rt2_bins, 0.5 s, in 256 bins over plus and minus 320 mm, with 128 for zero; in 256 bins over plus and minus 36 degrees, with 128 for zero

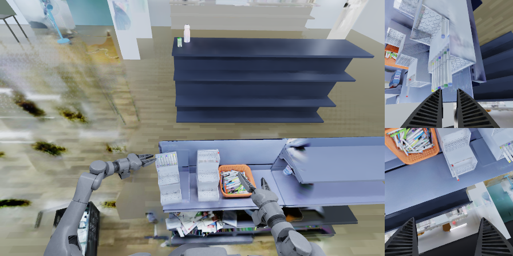R 347 -260 547, 93 3 -36, 10 94 32, 119. L 586 256 390, 56 -66 -50, 77 64 1, 27. Camera -58 57 1309, 70 -5 -71, -5 -100 2

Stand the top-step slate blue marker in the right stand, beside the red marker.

0 128 128 128 128 128 128 3 128 127 128 127 129 128 194
